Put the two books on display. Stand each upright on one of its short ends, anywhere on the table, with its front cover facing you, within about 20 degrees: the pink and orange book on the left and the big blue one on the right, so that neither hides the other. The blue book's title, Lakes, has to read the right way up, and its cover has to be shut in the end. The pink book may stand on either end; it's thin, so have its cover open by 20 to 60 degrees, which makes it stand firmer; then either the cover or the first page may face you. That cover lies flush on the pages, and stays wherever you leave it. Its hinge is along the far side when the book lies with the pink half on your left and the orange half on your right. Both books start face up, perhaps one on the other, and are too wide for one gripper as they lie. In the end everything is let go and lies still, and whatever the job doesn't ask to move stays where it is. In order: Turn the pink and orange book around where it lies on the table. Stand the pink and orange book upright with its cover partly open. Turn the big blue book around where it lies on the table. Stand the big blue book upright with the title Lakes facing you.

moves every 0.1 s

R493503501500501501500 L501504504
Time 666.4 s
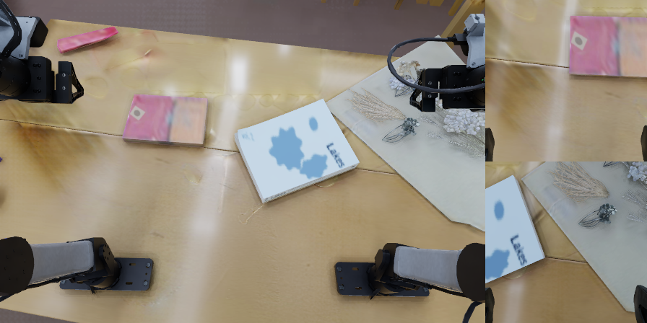C563 R591607340501588547600500499098 L414604341499587549600502499098

R485506502501502502500 L501507508
R472511503501503504500 L501513514499500500491
R464512504503506506500 L502516520499500500491
R463510505504508506500 L501517523499499500494
R464509507505510507492 L501518524499499500491
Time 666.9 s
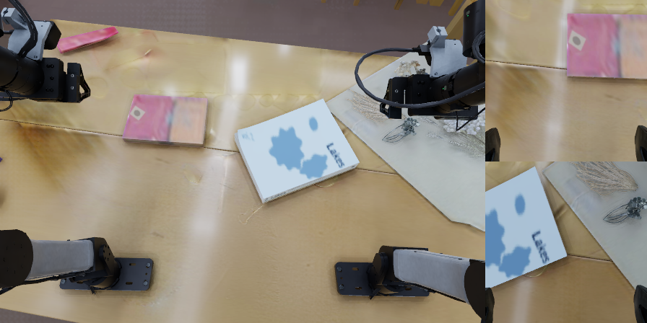C563 R578613340496589545600505500097 L415610346500588547600501498088

R464509509505511507492 L501517524500498500491
R463511510506512508495 L501517525500499500495
R474506509505511506500 L501512519
R474505509506511507500 L500513520500499501492
R471505510506511507500 L501514520500498501492
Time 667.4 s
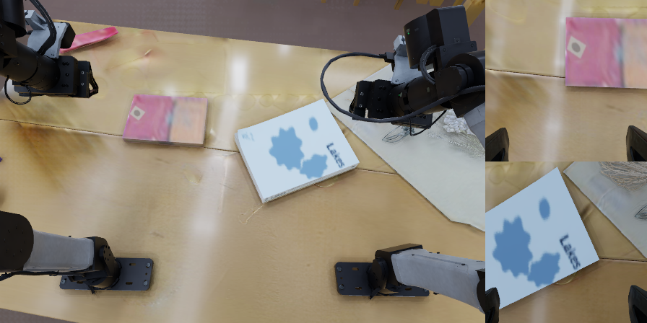C563 R564619341493588547599512492090 L416617354501589545600501498077

R462511509505510507500 L502518523500499500495
R472507508505509506500 L501515519
R473507510505511506493 L501515519500498500491
R471510512504511507493 L502514521500499500491
R462514511504510507500 L502518523499499500495
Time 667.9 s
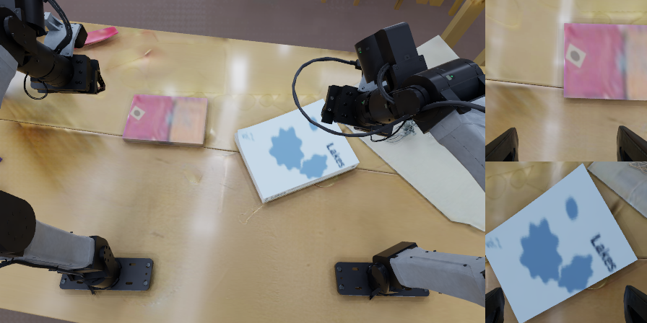C563 R551624342490586550597519486084 L417623361501590544600500498066

R470512511503509506500 L501516519
R471510511504510506500 L501515519499499501492
R469510512505510507500 L502515519500499501492
R461513511504510507500 L502518522499499501495
R470511510503509506500 L501515518
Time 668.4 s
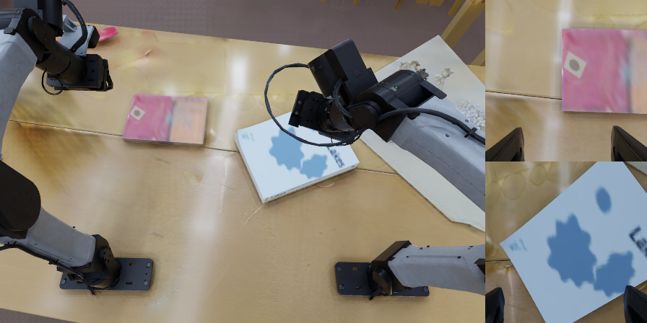C563 R537630344487585551595526480084 L418630368501591541600500497059

R470511511504509506492 L501515519499498500491
R469510511505510506492 L501514521500499500491
R461513510504509507500 L502515524500499500495
R469512509503508506500 L501511521
R470511510504509506500 L502508522502499501492
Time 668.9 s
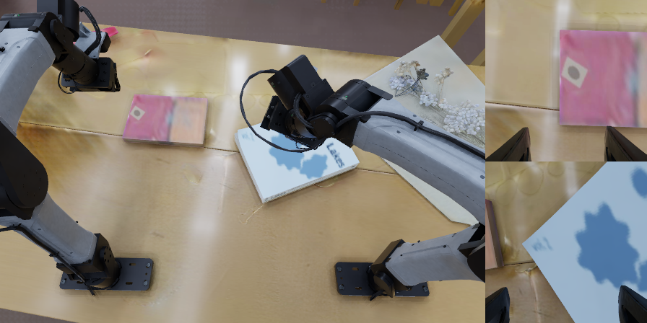C563 R524636346485583553591532475076 L418639374501593537600500498049

R468509511505510507500 L502507523502499501492
R460513510505509507500 L502510527502499501495
R468510509504508506500 L501509522
R467506511505508507492 L501510522501499500491
R464502513506509508493 L501509523501499500491
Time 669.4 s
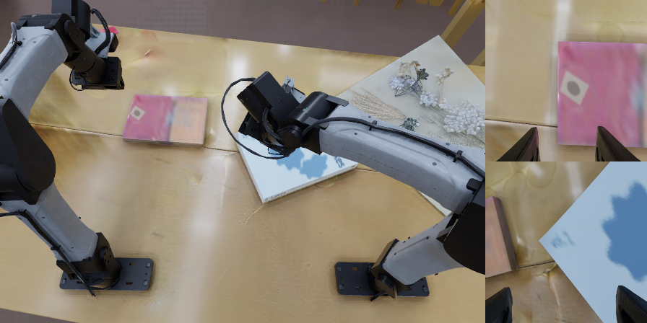C563 R513643346485582555588537469073 L419644379501593536600500498039

R456504514506509509500 L502511527501499500495
R464502512505508507500 L502510521
R465503511505508508500 L503512520500499500492
R464502512506509508500 L503511522500499500492
R457505512506509509500 L503513526500499501495
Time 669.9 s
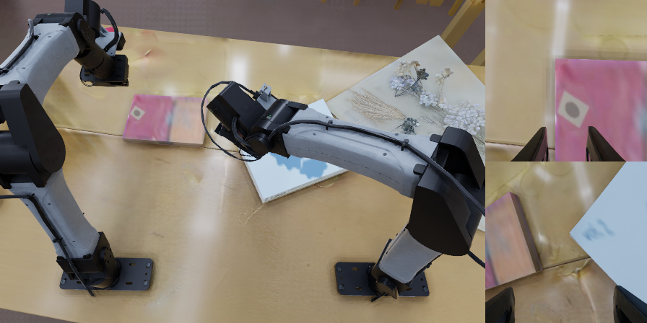C563 R498649349483580558582544464069 L420650388501594535600499498027

R464504510505507507500 L502511521
R465504510505507507492 L502513519499499501491
R464503511505508508492 L502512520500499500492
R456505512506509509500 L502514524500499500495
R465506508505507507500 L502513519
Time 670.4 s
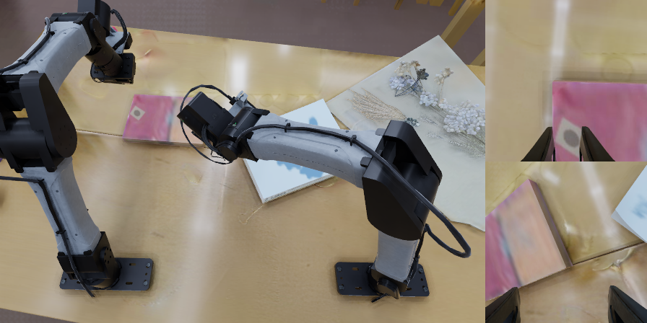C563 R483654351480577561576551460062 L421656395501594534600499498019

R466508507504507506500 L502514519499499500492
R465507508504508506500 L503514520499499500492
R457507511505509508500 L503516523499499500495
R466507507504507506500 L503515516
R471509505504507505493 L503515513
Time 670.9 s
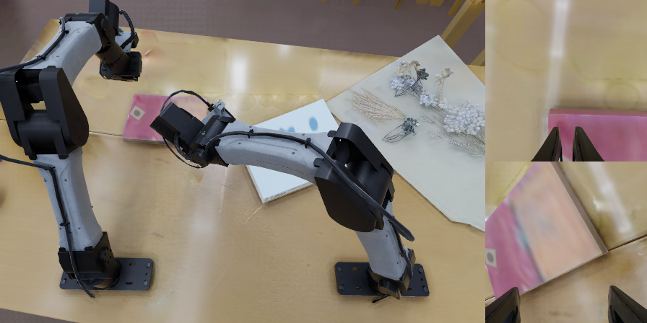C563 R469660352478574563569557456061 L421662403502594533600499498011

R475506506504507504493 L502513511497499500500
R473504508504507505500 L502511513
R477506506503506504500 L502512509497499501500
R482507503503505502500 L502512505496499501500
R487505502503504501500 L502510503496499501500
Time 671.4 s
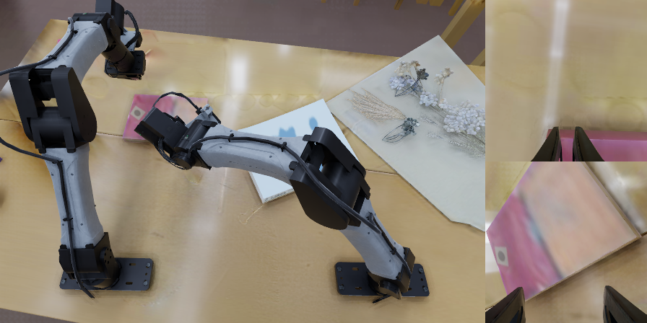C563 R460662354477572566563562454056 L422666408502594533600499498011

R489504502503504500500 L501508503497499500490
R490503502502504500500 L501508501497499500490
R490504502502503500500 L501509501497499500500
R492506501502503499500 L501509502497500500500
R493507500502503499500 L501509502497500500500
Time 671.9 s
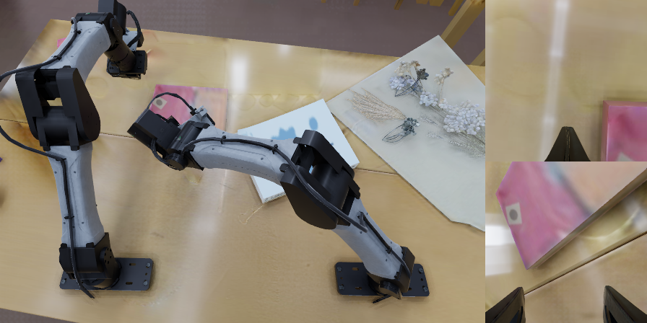C563 R457663355477571567561564453056 L422667409502594533600499498000

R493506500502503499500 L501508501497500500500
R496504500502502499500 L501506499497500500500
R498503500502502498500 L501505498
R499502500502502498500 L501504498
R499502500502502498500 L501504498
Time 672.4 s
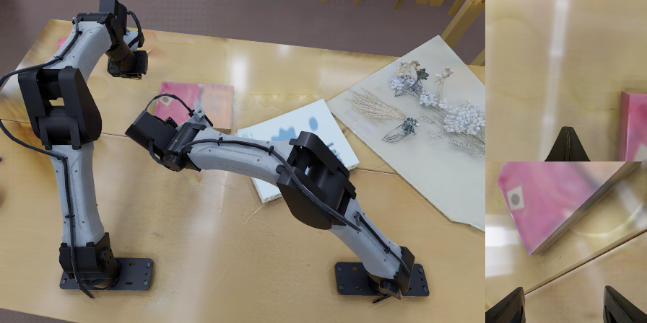C563 R455664355477570567560565453056 L422668410502595532600499498000

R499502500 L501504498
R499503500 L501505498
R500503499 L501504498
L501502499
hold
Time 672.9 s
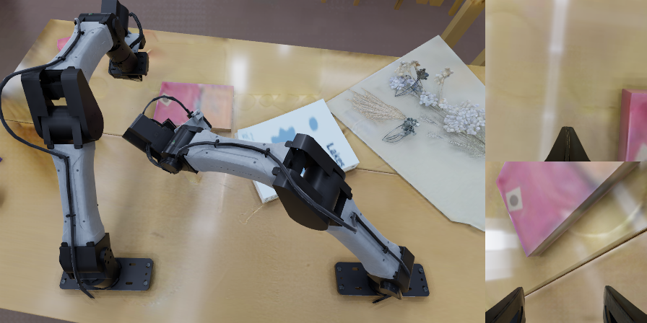C563 R455665355479570569560564453056 L423669409502595530600499498000

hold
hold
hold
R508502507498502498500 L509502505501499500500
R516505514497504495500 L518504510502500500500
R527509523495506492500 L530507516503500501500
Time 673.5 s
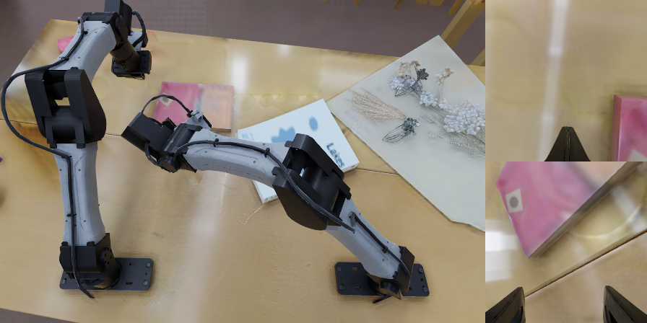C563 R456664356481571568561563452056 L426669411502595531600499498000

R536514528494508489500 L536511519504500501500
R543517532493509487500 L537512521504499500500
R544521530492509487500 L534514521504498500500
R542525526492509486500 L530516522504497500500
R534522518493507488500 L520515514502497501500
